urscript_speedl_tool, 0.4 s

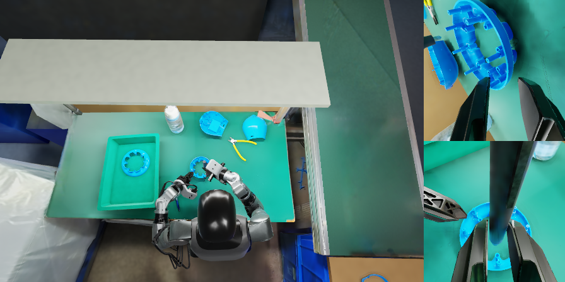R -37 1031 241, -74 50 45, 53 1 85, 14. L -113 1105 217, 43 65 63, -54 74 -40, 25. Camera 1143, -1 94 34, 100 1 0

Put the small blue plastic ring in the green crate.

speedl(in_tool([0.003, 0.000, 0.026, 0.00, 0.02, 0.00]), a=5) # right
rq_move(255) # right
speedl(in_tool([0.001, 0.003, 0.041, -0.01, -0.01, -0.01]), a=5) # left
rq_move(255) # left
